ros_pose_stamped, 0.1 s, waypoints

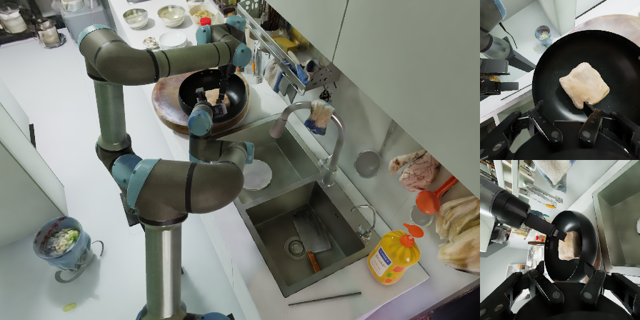R 379 453 420, 43 75 -51, -6 -54 -84, 87. L 482 503 394, -26 -2 -97, 57 81 -17, 87. Camera -28 -479 1334, 32 53 -79, 85 -52 0
right_pose: {position: {x: 0.3791, y: 0.4532, z: 0.4204}, orientation: {x: -0.858, y: 0.132, z: -0.178, w: 0.463}}
right_gripper: {position: 0.0875}
left_pose: {position: {x: 0.4820, y: 0.5031, z: 0.3939}, orientation: {x: -0.307, y: -0.943, z: 0.051, w: 0.121}}
left_gripper: {position: 0.0871}

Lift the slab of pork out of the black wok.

right_pose: {position: {x: 0.3791, y: 0.4539, z: 0.4202}, orientation: {x: -0.859, y: 0.132, z: -0.178, w: 0.462}}
left_pose: {position: {x: 0.4800, y: 0.5017, z: 0.3862}, orientation: {x: -0.307, y: -0.943, z: 0.049, w: 0.121}}
left_gripper: {position: 0.0453}
